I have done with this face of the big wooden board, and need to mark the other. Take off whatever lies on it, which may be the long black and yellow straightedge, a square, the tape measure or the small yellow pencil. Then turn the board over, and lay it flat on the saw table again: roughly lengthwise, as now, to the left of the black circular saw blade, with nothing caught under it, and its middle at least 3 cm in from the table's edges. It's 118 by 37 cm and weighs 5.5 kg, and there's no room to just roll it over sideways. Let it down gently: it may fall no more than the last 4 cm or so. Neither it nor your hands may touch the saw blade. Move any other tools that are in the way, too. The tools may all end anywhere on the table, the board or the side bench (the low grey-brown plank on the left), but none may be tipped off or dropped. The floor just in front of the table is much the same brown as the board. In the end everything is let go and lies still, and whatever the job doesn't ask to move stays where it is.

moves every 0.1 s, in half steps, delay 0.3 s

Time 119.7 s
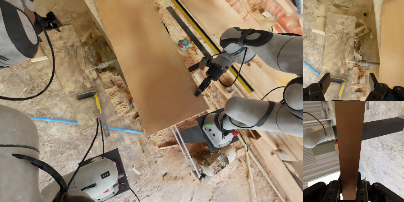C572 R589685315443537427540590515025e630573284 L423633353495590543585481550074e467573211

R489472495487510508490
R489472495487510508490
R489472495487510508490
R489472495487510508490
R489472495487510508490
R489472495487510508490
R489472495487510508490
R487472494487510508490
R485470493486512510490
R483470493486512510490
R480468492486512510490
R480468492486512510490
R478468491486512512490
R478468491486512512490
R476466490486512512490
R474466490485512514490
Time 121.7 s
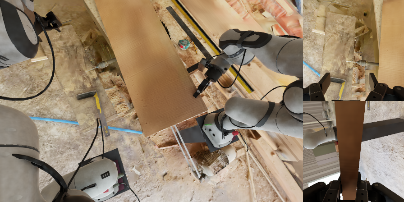C572 R587685313442537427539591515025e630574282 L423633353495590543585481550074e467573211

R462468480484514516490
R461470477484514516490
R462472475484514516490
R460474475484514516490
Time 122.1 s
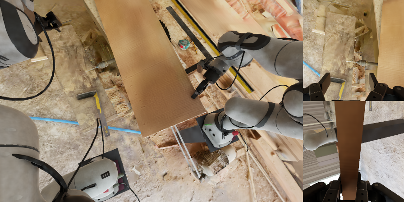C572 R584685311441536428538591513025e629574280 L423633353495590543585481550074e467573211

R460474473484514518490
R460476473484514518490
R462478474483514520490
R464484474483514522490
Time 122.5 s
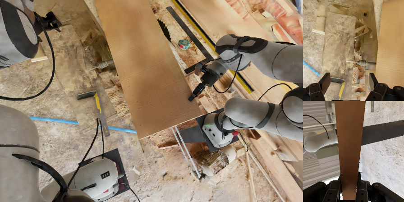C572 R580687308439534429537592512025e628574278 L423633353495590543585481550074e467573211

R467490473482514524490
R468498473481514528490
R473504473480514529490
R478510476478514531490
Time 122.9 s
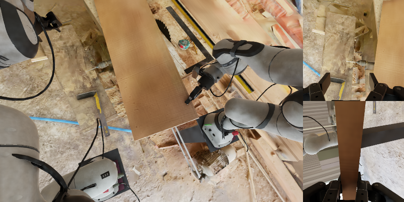C572 R575689304436533430536593511025e628574278 L423633353495590543585481550074e467573211

R482512478477512533490
R485518481475512534490
R487524481474512536490
R490528484474512536490
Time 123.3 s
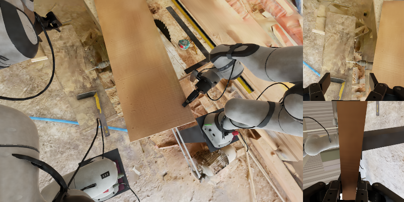C572 R573694302433528432530595510025e630574285 L423633353495590543585481550074e467573211

R492532485474510538490
R497536489474508538490
R499540491474508538490
R499544491473508540490
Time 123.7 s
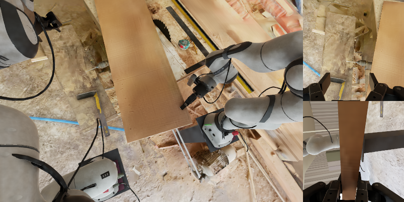C572 R572701300429521433522597507025e635575305 L423633353495590543585481550074e467573211

R495544490474506538490
R493528489475506534490
R489520488477506528490
R490510486478504523490
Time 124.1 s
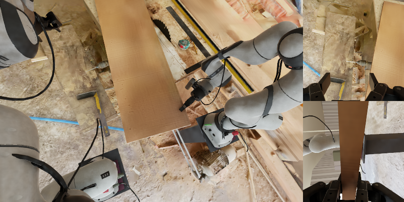C572 R574710299427511433511599504025e643585329 L423633353495590543585481550074e467573211

R491496481480504517490
R493490475481502513490
R500500500500500500490
R500500500
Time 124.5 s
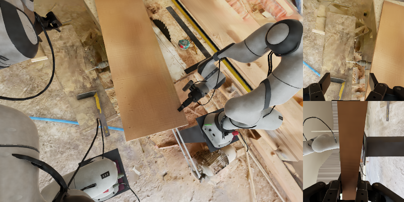C572 R574719302425503434503600501025e649598346 L423633353495590543585481550074e467573211

R498478485495500503473
R499474470492500504472
R499468456489500503471
R500454448488498505490
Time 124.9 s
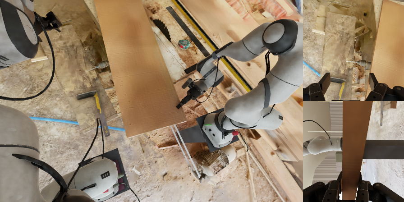C572 R573724308425507435505600505028e649601348 L423633353495590543585481550074e467573211

R500444446488498505490
R498434445488498505490
R498424445488498505490
R498416445486498504490
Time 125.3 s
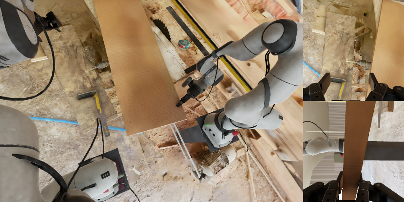C572 R573725310424508435505600507029e649601348 L423633353495590543585481550074e467573211

R497412442486498504490
R497410442486498504490
R499410443486498504490
R501412442486498506490
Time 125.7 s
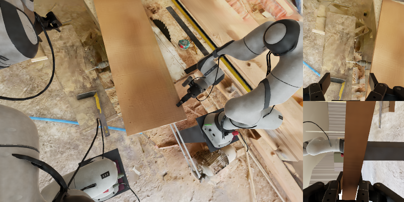C572 R573722310424509435505600507028e648599346 L423633353495590543585481550074e467573211

R503424442486500506490e498454445
R503436442486500504490
R505444443486500506490
R505450443486498506490
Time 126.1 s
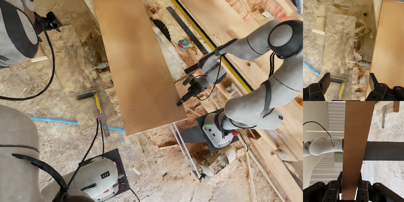C572 R572717310425509435505600507027e647593341 L423633353495590543585481550074e467573211

R505452443486498506490
R505452443484498505490
R505452443484498505490
R506454441484498505490
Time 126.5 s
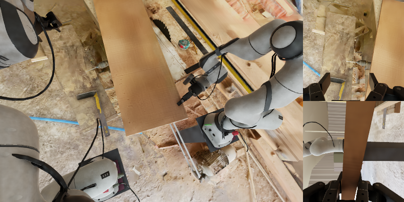C572 R572715310424509435506600508027e646591338 L423633353495590543585481550074e467573211

R508454442484498505490
R508456442483498507490
R506458441483498507490
R506462439481500507490
R508464440481500507490
R507468437479500508490
R507472437479500508490
R508476435476500509490
R510482436476500509490
R510484434474500509490
R512488435476500509490
R513488433476498509490
R513490431478498510490
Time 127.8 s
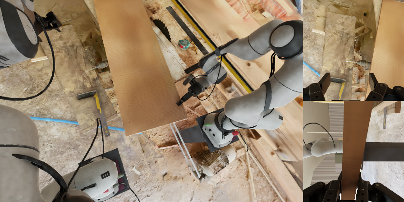C572 R572716310424507436505600506026e647593340 L423633353495590543585481550074e467573211

R513490431478498510490
R514490429478498510490
R514488429478496510490
R514484427478496510490e510534528
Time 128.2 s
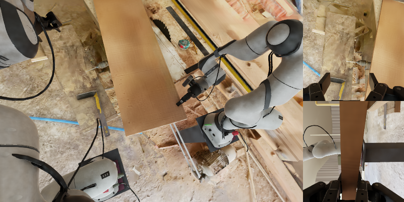C572 R572718309423504437504600502025e648597344 L423633353495590543585481550074e467573211

R514480427479496508490
R513478426477496507490
R513474426477496507490
R513472424479496508490
